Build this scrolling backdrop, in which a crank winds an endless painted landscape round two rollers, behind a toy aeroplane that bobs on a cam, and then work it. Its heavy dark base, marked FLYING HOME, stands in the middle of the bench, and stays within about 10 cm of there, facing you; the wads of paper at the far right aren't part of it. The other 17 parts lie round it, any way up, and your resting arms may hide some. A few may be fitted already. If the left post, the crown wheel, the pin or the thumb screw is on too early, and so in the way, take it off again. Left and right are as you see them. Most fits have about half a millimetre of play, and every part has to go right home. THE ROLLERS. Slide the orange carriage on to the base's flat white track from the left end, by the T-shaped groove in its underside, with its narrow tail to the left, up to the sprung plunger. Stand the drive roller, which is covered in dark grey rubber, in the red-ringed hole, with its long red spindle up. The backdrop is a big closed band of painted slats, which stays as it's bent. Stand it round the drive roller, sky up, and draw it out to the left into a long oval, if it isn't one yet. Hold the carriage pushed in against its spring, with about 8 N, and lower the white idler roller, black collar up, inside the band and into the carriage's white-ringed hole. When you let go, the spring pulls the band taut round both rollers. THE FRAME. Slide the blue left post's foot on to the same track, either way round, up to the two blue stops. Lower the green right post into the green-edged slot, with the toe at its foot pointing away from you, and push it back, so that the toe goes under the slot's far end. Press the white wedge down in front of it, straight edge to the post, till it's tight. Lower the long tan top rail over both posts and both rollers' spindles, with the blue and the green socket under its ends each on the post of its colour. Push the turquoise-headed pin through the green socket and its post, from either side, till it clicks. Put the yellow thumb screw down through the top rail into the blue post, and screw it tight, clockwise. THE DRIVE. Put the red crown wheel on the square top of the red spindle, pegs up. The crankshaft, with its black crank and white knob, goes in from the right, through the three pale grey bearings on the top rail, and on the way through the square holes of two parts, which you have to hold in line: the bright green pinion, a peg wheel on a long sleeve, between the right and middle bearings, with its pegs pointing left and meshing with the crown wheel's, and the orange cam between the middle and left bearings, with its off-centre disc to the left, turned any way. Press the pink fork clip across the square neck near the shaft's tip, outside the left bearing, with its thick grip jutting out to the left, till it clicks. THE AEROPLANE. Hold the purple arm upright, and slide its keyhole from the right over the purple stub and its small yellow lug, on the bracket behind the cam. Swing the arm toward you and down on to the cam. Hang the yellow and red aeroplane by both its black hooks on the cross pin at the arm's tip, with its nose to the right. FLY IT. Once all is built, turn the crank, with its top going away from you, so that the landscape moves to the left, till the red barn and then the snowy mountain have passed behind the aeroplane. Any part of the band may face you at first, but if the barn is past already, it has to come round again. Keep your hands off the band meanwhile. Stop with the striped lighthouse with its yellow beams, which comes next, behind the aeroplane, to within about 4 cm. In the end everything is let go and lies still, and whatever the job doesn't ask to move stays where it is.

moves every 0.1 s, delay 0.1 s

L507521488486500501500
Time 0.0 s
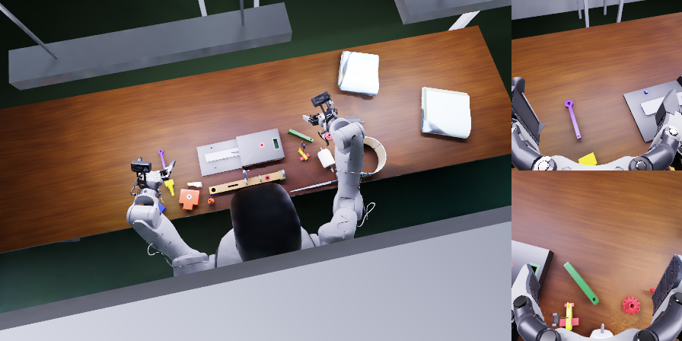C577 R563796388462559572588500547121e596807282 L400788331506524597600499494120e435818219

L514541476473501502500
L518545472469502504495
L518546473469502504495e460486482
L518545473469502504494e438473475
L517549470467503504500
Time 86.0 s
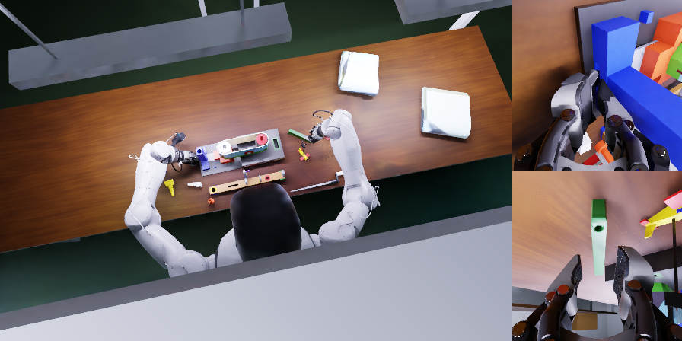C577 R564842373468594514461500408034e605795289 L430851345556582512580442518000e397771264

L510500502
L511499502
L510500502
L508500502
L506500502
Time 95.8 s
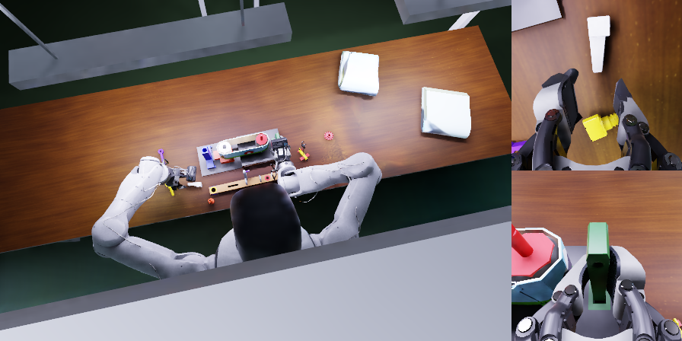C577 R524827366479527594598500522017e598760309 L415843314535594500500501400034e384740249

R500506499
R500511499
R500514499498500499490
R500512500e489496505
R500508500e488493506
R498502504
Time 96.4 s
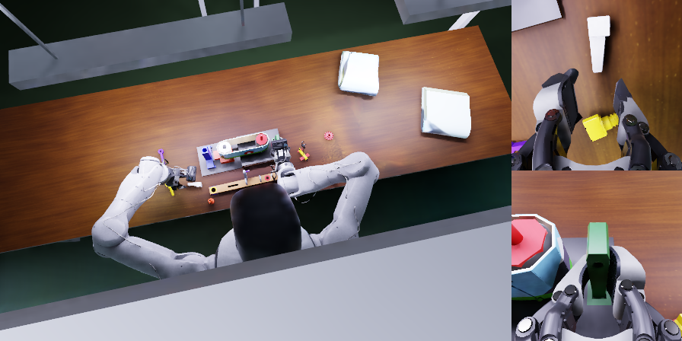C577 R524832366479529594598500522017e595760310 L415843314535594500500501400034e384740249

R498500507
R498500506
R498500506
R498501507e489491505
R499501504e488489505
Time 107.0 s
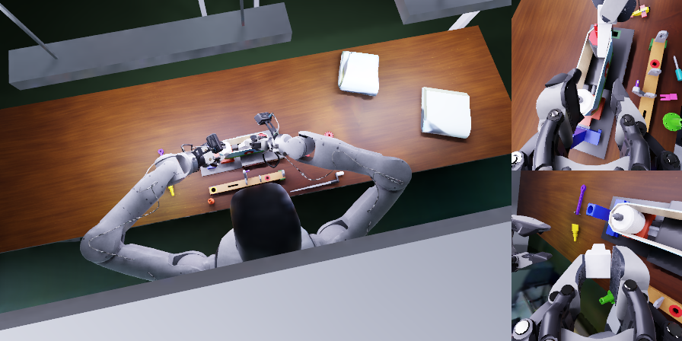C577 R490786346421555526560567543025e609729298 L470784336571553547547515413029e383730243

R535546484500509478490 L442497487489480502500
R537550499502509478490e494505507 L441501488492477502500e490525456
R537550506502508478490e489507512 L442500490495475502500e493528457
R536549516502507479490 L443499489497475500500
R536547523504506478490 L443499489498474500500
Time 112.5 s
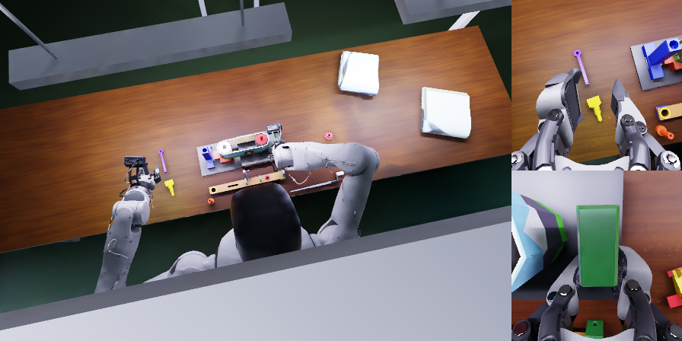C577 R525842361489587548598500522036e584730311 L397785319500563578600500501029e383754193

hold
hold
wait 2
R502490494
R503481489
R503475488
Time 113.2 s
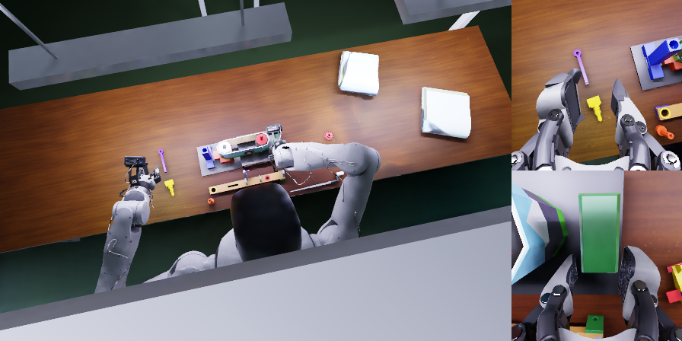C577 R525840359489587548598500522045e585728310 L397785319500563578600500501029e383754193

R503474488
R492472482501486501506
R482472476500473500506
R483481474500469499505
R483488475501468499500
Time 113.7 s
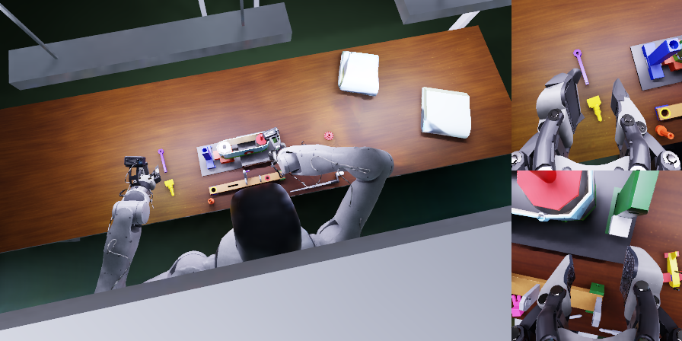C577 R521828349476587543588501547050e589718304 L397785319500563578600500501029e383754193

R485496474500468498500
R484499475501468498500
R484502475501468499505e499499500
R484505474500468499505e499504503
R483508474499468499505
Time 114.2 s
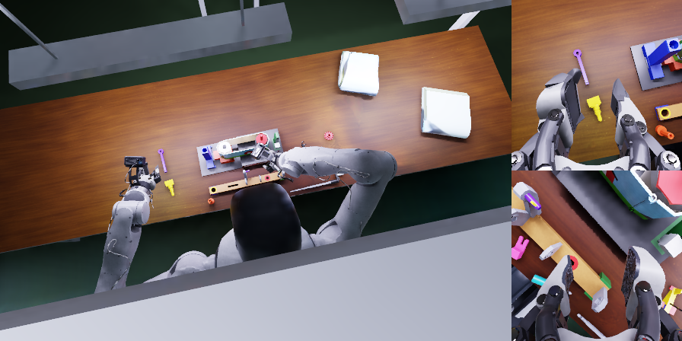C577 R512827335457588522545499589054e587712301 L397785319500563578600500501029e383754193

R481510475500468499500
R481517475500468499500
R480524473500468499500e481521517
R485531479500476499500e484528519
R488535484499485500500
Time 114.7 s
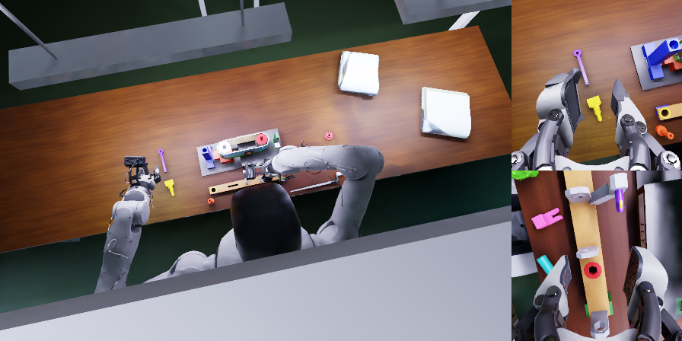C577 R503835322454589496488498599058e580717306 L397785319500563578600500501029e383754193

R493522491499493500500
R497508495
R498500500
R498499500
R498499500
R498499500
hold
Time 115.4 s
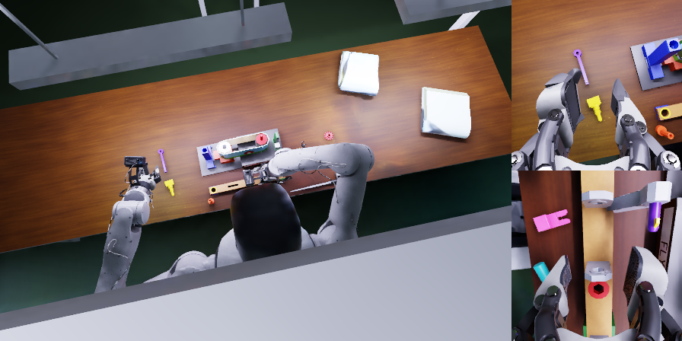C577 R501843319455589491478500598058e576724310 L397785319500563578600500501029e383754193

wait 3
R493513499
R487525497
R491520495
R493517495
R491518499
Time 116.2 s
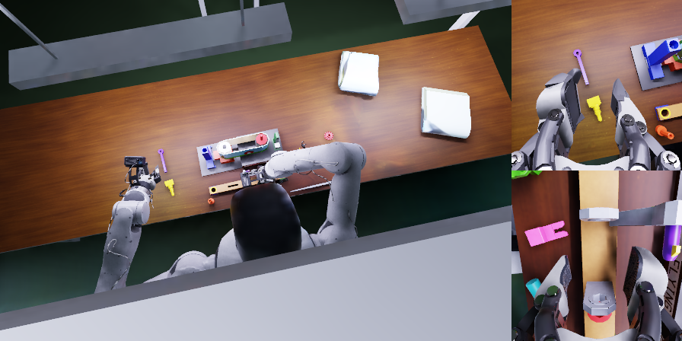C577 R497850318455589491478499598058e572729313 L397785319500563578600500501029e383754193

R494513497
R498505498499500499464e501507502
R500501499500500499464e503504501
R501501499500500500477
R502502500500500500484
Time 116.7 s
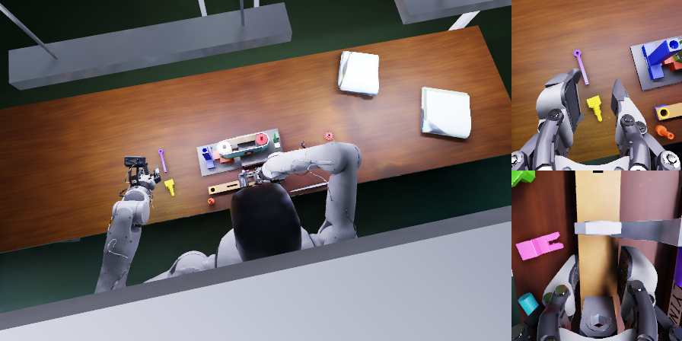C577 R495853318455589490478500598039e570733314 L397785319500563578600500501029e383754193

R502502500500500500484
R502501500500501500484
R502493500
R502484500
R500477501
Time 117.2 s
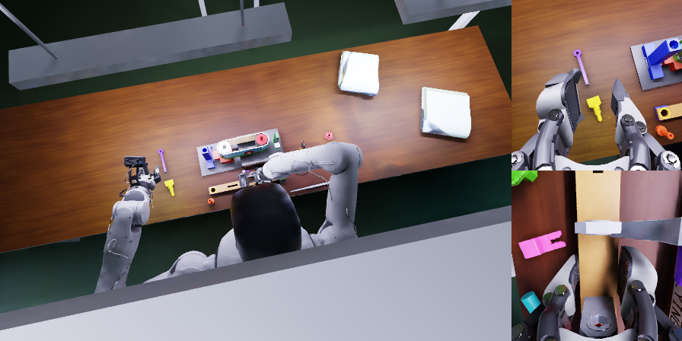C577 R495853317455589490479500598039e571733314 L397785319500563578600500501029e383754193

R498475502
R497483502
R497492502
R498497500
R498498500
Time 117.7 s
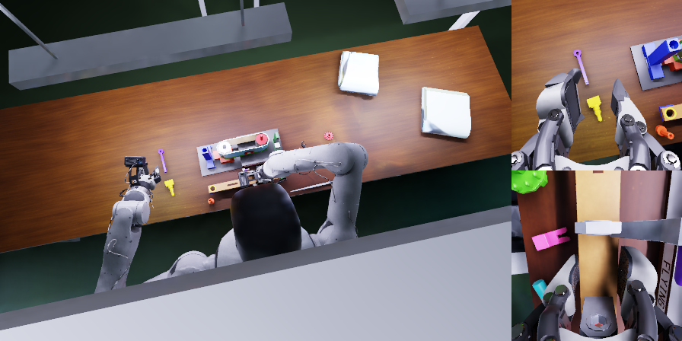C577 R496845317455589491479500598039e573728312 L397785319500563578600500501029e383754193

R498498501
R499498501
hold
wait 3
R495479510
R491457520
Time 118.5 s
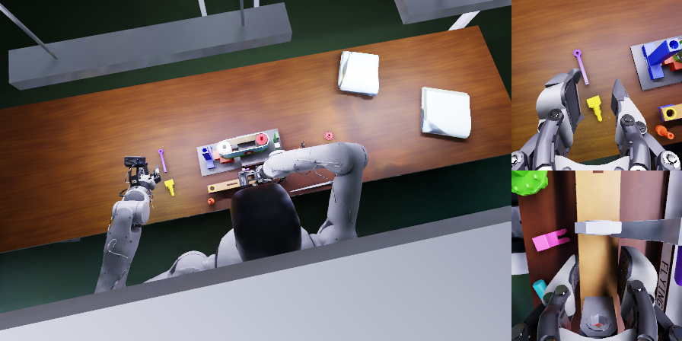C577 R495844317456589490479500598039e573727311 L397785319500563578600500501029e383754193

R486447533
R486449535e508486493
R487453539e506494496
R487455542500501502490
R490460547
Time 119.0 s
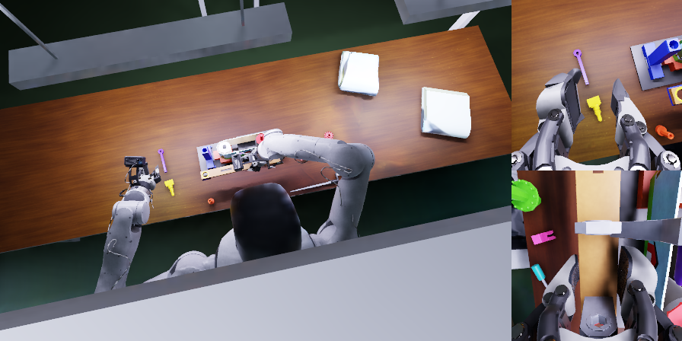C577 R490822330456589489478501598039e576719308 L397785319500563578600500501029e383754193

R491465550501500502490
R495480542e494513507
R499495532501501502490e499517508
R501501521
R501501518
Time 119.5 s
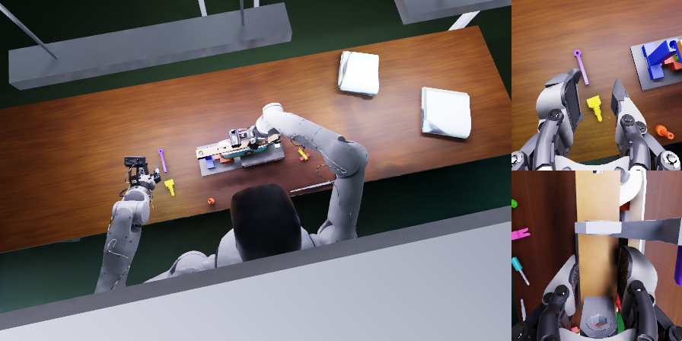C577 R487808351453588489478500598039e572723310 L397785319500563578600500501029e383754193

R500500511
R500504507500500501490
R501507506e503512504
R501508506e503512505
R501506505
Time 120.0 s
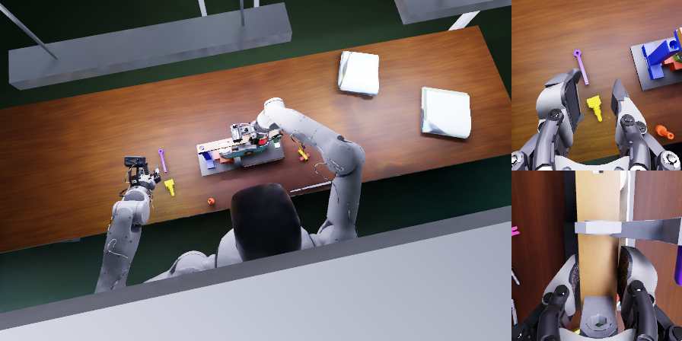C577 R488810356452587489478500598039e572727312 L397785319500563578600500501029e383754193

R501505505
R501506506
R500506505500499501490
R500504502
hold
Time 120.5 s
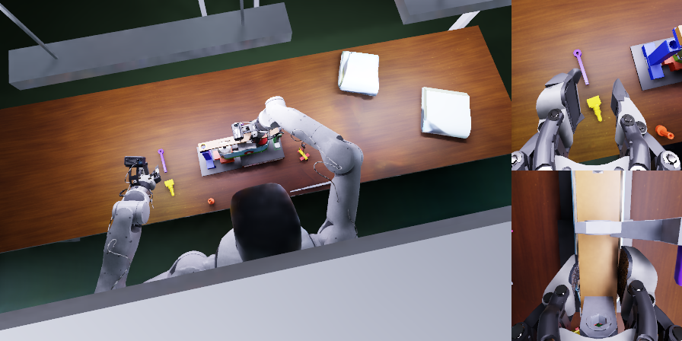C577 R489812359451587489477500597039e571730313 L397785319500563578600500501029e383754193

hold
hold
R499505500
R499509500
R499508500
R500507500500501500490
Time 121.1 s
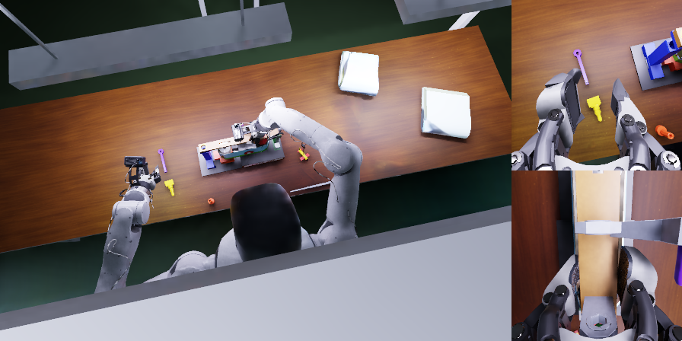C577 R489814359451587488477500597039e571731313 L397785319500563578600500501029e383754193

R500507501
R500508500
R500509500
R501509501
R501508500
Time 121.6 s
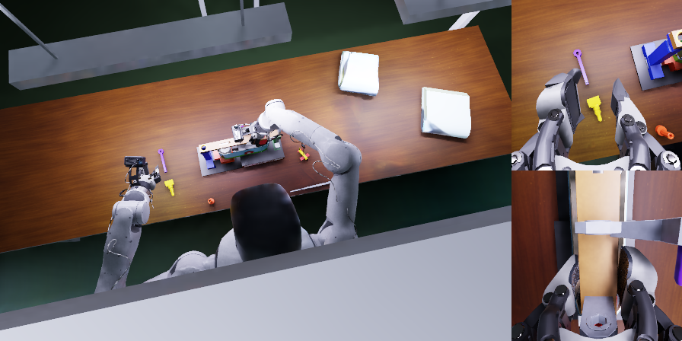C577 R488818359451586489478500597039e571733314 L397785319500563578600500501029e383754193

R501505501e504506501
R501503500e504505501
hold
hold
hold
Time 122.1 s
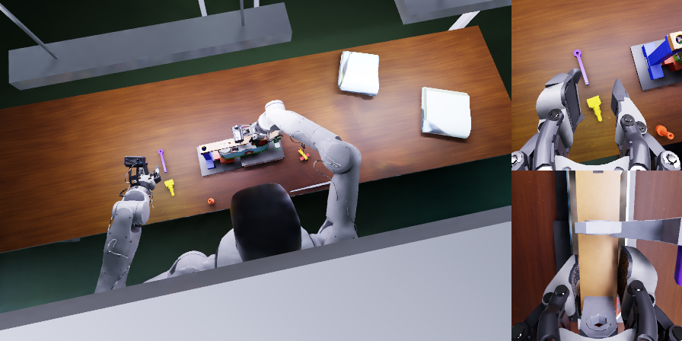C577 R488819359451586489478500598039e572735314 L397785319500563578600500501029e383754193

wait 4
R500503500
R500506500
R499506500
R500506500
R500507500
R500506500
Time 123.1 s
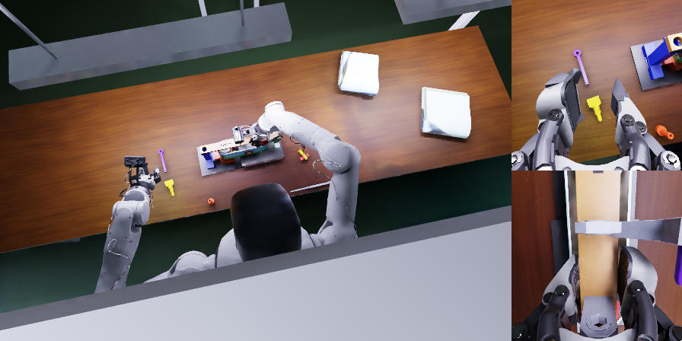C577 R488822359451586489478500598039e572736315 L397785319500563578600500501029e383754193

R500504500
R500503500
R500503500
R500503499
R501503499
R501503500
R501503499
R501503499
R501503500
R501503500
R501503499
R501503499
R501503500
R501503500500500500520 L524512497495506503500
R501503499500500500520 L549523495490511506500
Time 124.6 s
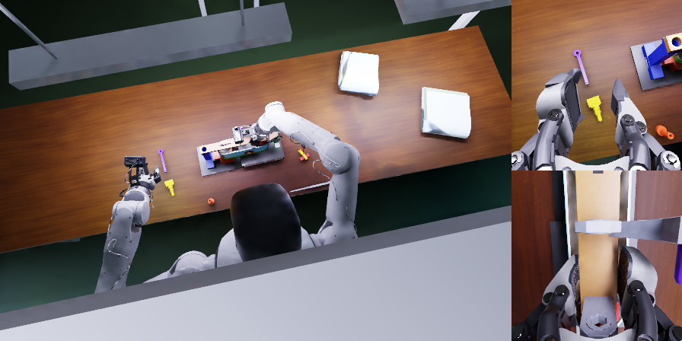C577 R488822359450586489478500598041e572737315 L398785319500563577600501500029e382753194

R507492500500500500515 L562529493487514507500
R512481501 L561529493488514507500
R514473505 L561529493488513507500
R514472506 L561529492487513507500
R515473505 L562529491488514506500
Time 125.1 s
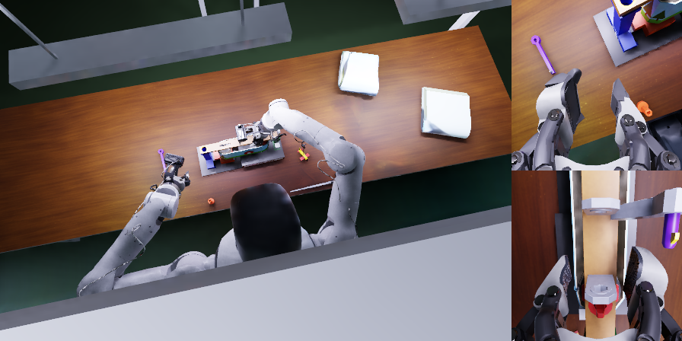C577 R492816359451586489478500597058e576734313 L427798316506578562597510478029e378745213

R515472505 L561529491488514506500
R517460503498500508492e530497493 L560529491487514507500e514494575
R520448501496499516492e548514492 L559529493488514507500e522503577
R521452504496509521489 L562529494488514506500
R520462504497519522493 L561528492488514507500
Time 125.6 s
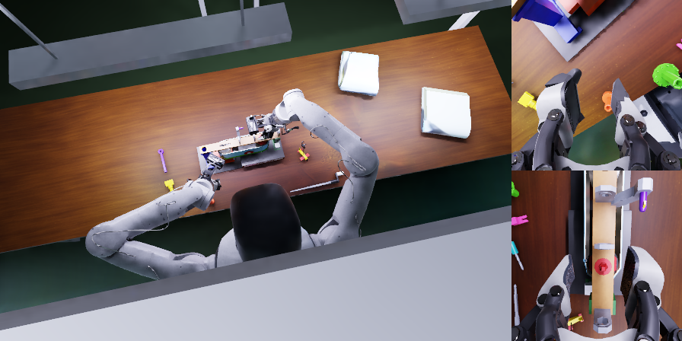C577 R501798360440579487479500598050e590733310 L458813312508591541587513453029e385739249

R519473501497523517492 L560527493489513506500
R516476500497525514495 L560527493488513506500e553516558
R514481499495523513493 L559527493488513507500e559520552
R514483498493521513495 L561527494489513506500
R514486499490516518500 L560527494489513506500
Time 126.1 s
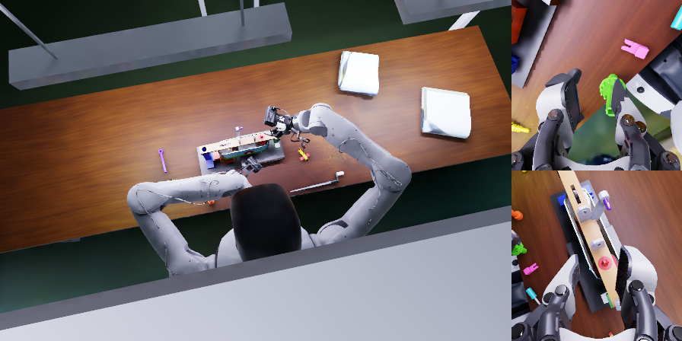C577 R508786361420559512520508598038e613737298 L488827309504598519572511432029e411744280

R513486498489510524500e524525482 L560527493488512506500
R516491501489511525500e522528481 L557527493489511507500
R516492501490513525500 L553526494490511507500
R516498501492516523500 L542521495492508505500
R517503501493518521500 L532516496494506504500
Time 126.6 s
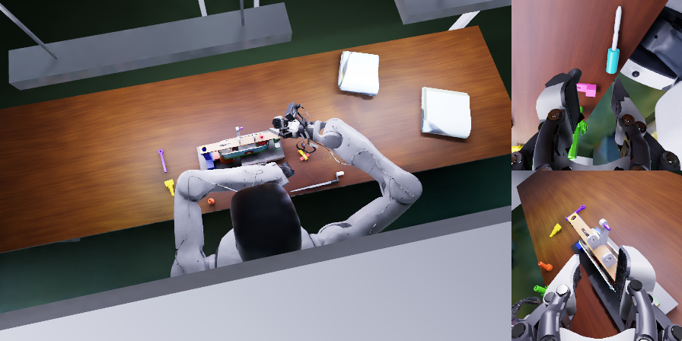C577 R515780361406524525533537587036e625747288 L517840306495600500555503416029e444752292

R511505498496510511500 L516508498496503502500e525500499
R504504498498503503500 L505503499e509495500
R500497501 L498500503
R500497501
R500497501
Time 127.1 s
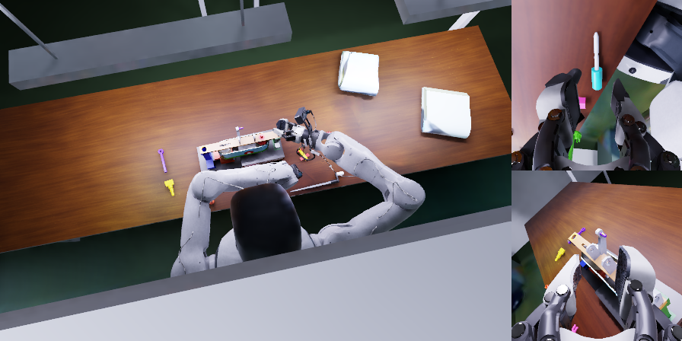C577 R518782361408513536538546580036e628751283 L523843305493600495552500414029e455753292

R500497501
R500498500
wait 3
L499515499
L498529498
L497523497
L498518498
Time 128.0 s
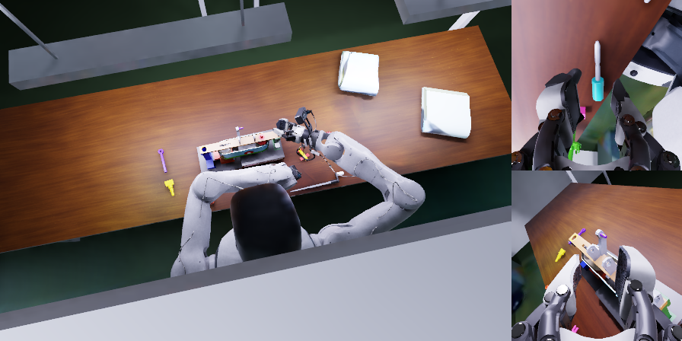C577 R518782361408513536538546580036e628751283 L522849305493600495552500414029e455756291

L499520500
L498515498
L499506498500500500470
L501501500500500500470
L500501500500501500484
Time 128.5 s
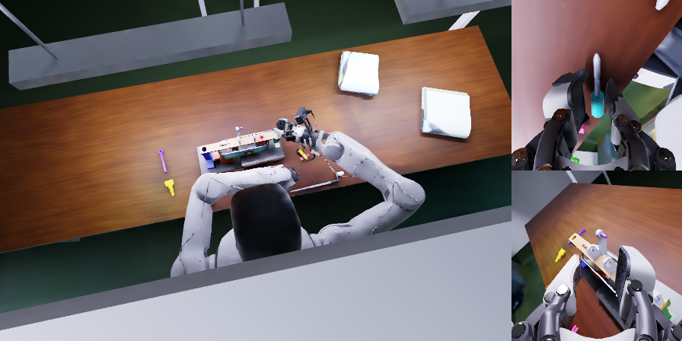C577 R518781361408513536538546580036e629751283 L521855304493600496552500414011e456759291

L500501499500501500494
L500501499500500500494
L500501500500500500494
L500492500
L500483499
L500477500
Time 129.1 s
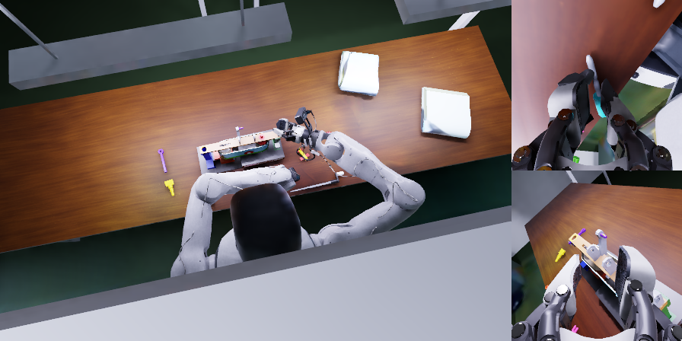C577 R518781361408513536538546580036e629751283 L521854304493600496551500414006e456759291

L500477501
L500486502
L501494502
L500498500
hold
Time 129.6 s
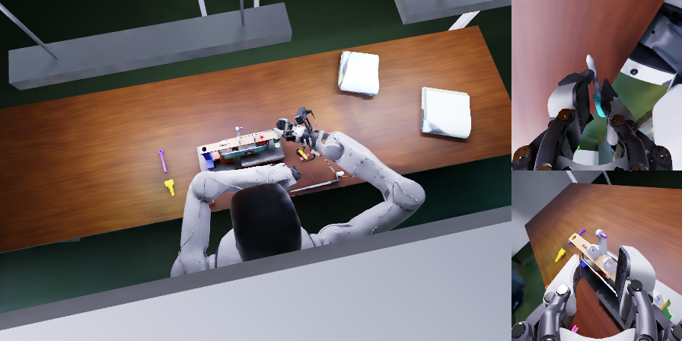C577 R518781361408513536538546580036e629751283 L521847304493600496551500414006e453755292

hold
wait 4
L493483509503495489494
L485466519506490477494
L478458526508487473494
L480458522508487473494
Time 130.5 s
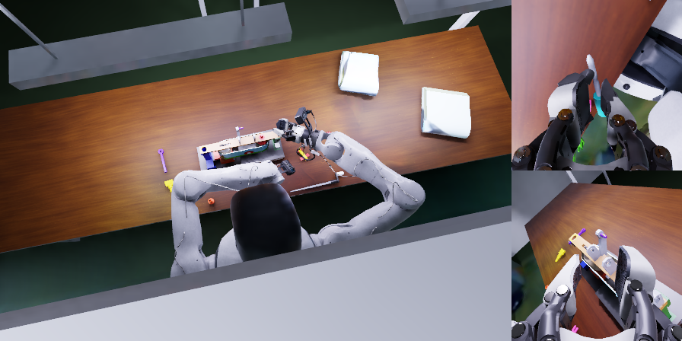C577 R518781361408513536538546580036e629751283 L518838309514599502558493419006e436753290

L481458520508488473494
L480459520507488473494
L480459520507488472494e442522456
L480460521507487472494e451525454
R491482492502499501500 L480461520507487473494
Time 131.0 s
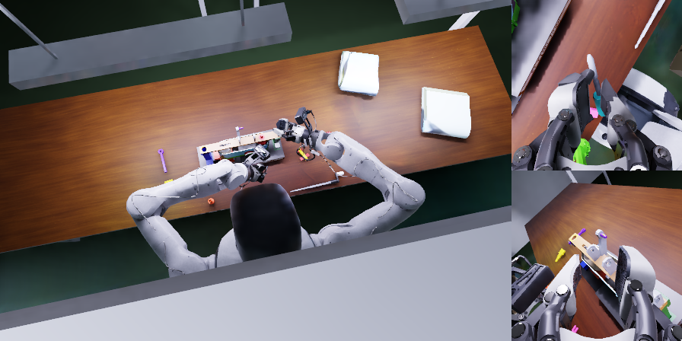C577 R518781361408513536538546580036e629751283 L509815321558578524566472430006e401757273

R481464483504498502500 L479460521507488473494
R471459475505497503500 L479460521507488473494
R468465471506497504500 L478462522506487473494
R466477468506496505500 L478462521506488473494e488518468
R465488468506496504500 L478462521506487474494e492519473
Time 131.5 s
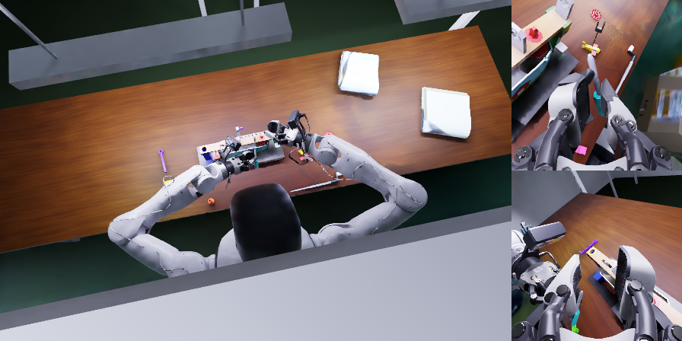C577 R507766352406505535534541585036e628750283 L499792332580536547560448438006e387765253

R472501474504496502500 L478462522506487473495
R478509479502496502500e493508510 L479462521507488473495
R489509490e496508506 L477464522507487474495
R495506495 L478464522506488474495
R499502499 L483470518505491478495
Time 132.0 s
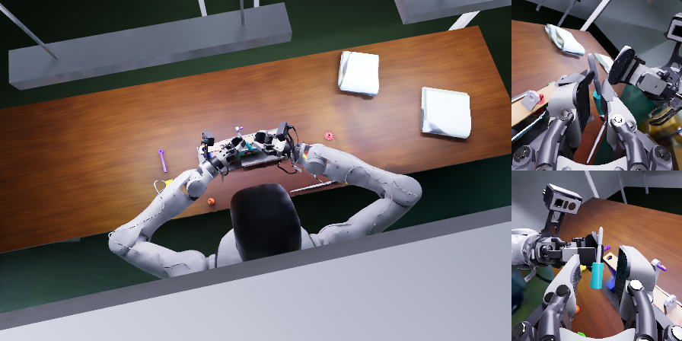C577 R496766342405499531528538588036e626751287 L488770344573488567542431442005e386772244

L487477514504492483495e510520502
L494489508502496491495e507514501
L499499502500499497495
L499502501
hold
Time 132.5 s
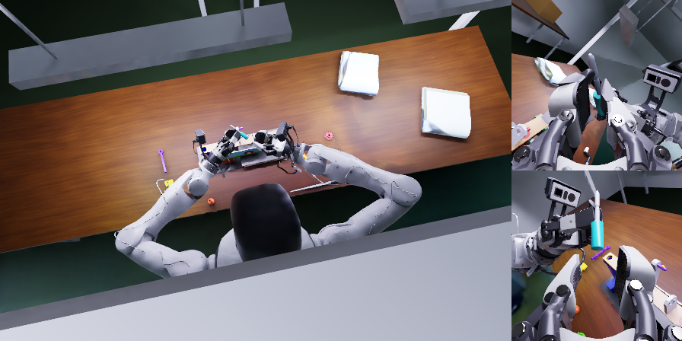C577 R496766342405499531528538588036e625751287 L483762348563471572533426441005e389778245

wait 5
R492500503
R485500505501501501500
R484499505
R487500503501500500500
R490499504
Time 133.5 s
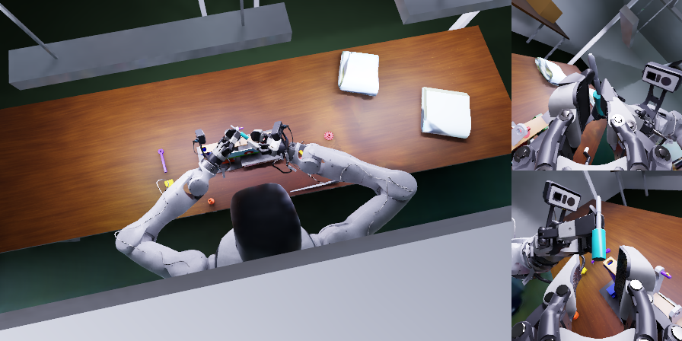C577 R491766343405498531528537588036e622751291 L483762348563471572533426442005e389778245

R492500503
R493500503
R493500504
R493499504
R494499503
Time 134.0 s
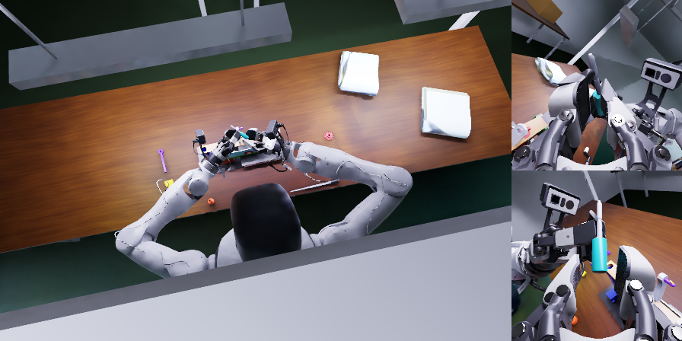C577 R487766345405498531528537589036e619750295 L483762348563471572533426442005e389778245

R497499502500500501464
R499500502500500501464
R500500501500500500479
R500500500500500500486
R500500500500500500486
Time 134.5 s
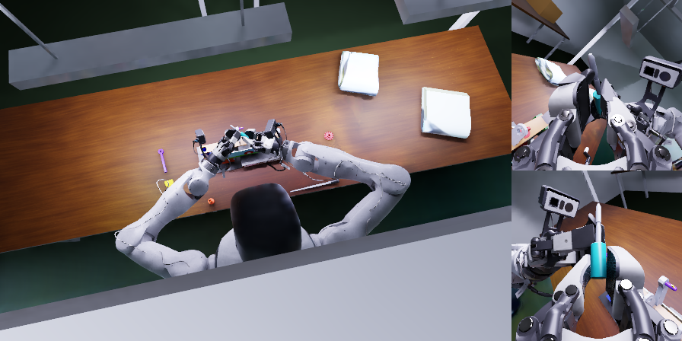C577 R486766345405497531528537589015e618750296 L483762348563471572533426442005e389778245

R500500500500500500486
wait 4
L500500500500500500516
L500500500500500500516
L500500500500500500512
hold
hold
hold
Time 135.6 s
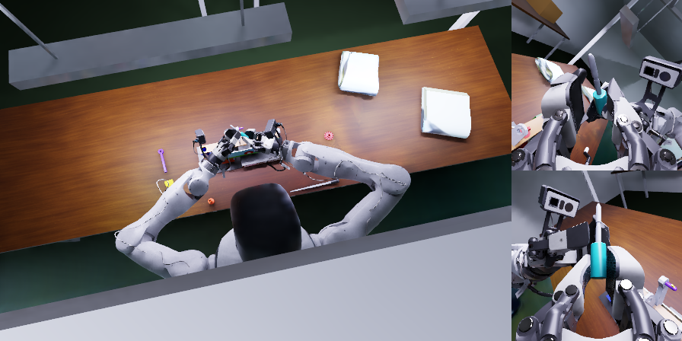C577 R486766345405497531528537589015e618750296 L483762348563471572533426442019e388778244

hold
L493503492
L488505486
L487507485
L493504491
L494503493
L494502492
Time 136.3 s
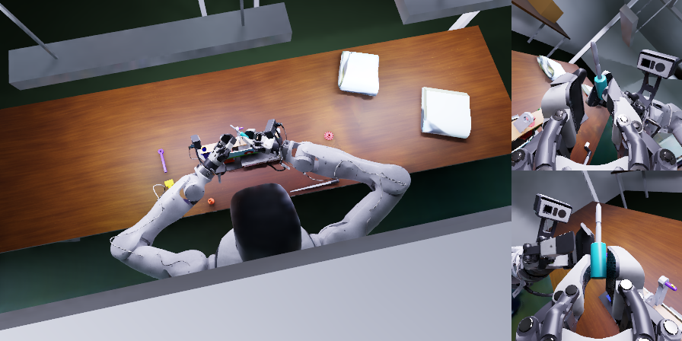C577 R486766345405497531528537589015e618750296 L479764343563471572533426442019e386776239

L493503492
L494503493
L495503494
L496502494
L496502494
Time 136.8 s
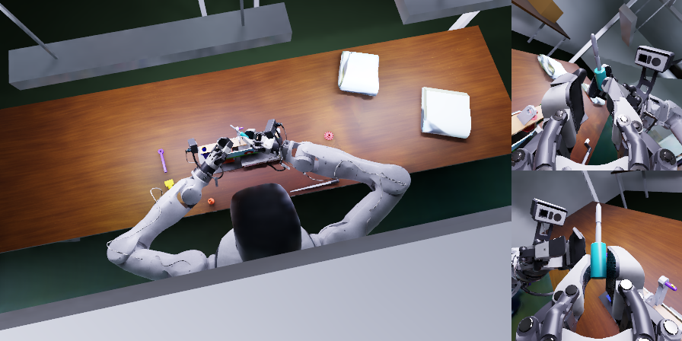C577 R486766345405497531528537589015e618750296 L476765340563471572533426442019e384774235

L496502495
L498501497
hold
hold
hold
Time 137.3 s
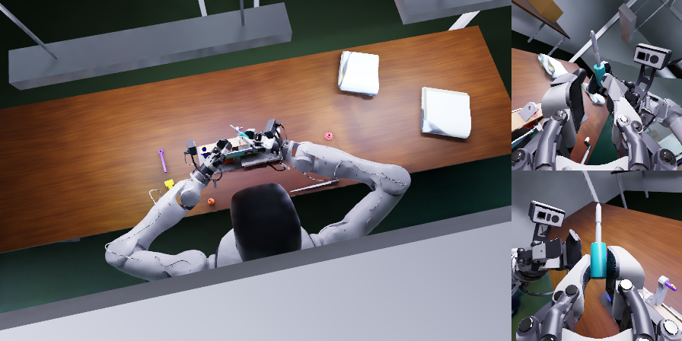C577 R486766345405497531528537589015e618750296 L475766339563471572533426442019e383772232

hold
L481519495489499508507
L463537491478498516507
L452541490475497520511
L454538489476497520508
R491505474503496492490 L454538489476497520511
R483510448506492485490 L455537489476497519508
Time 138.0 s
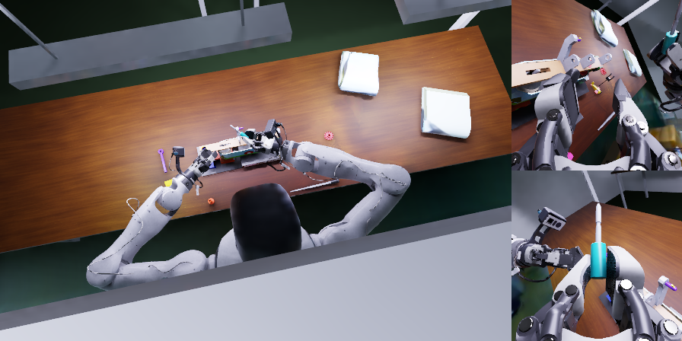C577 R485767344405499531529535589015e617750296 L455787334561522576558422476033e378756220

R481516439509490479490 L454537490476497518514
R484524444511491474490 L453537491476497518511
R498524465511499472490e492485506 L454537492476497519513
R511522484510506471490e491483505 L456536492476497519508
R530517507504515476490 L457536492476497518508
